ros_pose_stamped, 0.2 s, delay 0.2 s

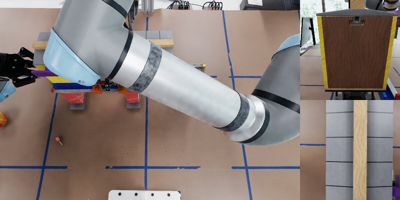R 505 95 382, 1 0 -100, -100 -2 -1, 19. L 503 315 236, 2 -94 -34, -100 -2 -1, 21. Camera 188 -17 806, 35 -1 -94, -1 -100 1
right_pose: {position: {x: 0.5053, y: 0.0955, z: 0.3818}, orientation: {x: -0.713, y: 0.701, z: -0.004, w: 0.003}}
right_gripper: {position: 0.0186}
left_pose: {position: {x: 0.5031, y: 0.3147, z: 0.2364}, orientation: {x: 0.581, y: -0.575, z: 0.412, w: 0.403}}
left_gripper: {position: 0.0214}

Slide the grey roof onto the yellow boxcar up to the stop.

right_pose: {position: {x: 0.5054, y: 0.1005, z: 0.3818}, orientation: {x: -0.713, y: 0.701, z: -0.004, w: 0.003}}
right_gripper: {position: 0.0003}
left_pose: {position: {x: 0.5030, y: 0.3148, z: 0.2365}, orientation: {x: 0.581, y: -0.575, z: 0.412, w: 0.403}}
left_gripper: {position: 0.0003}
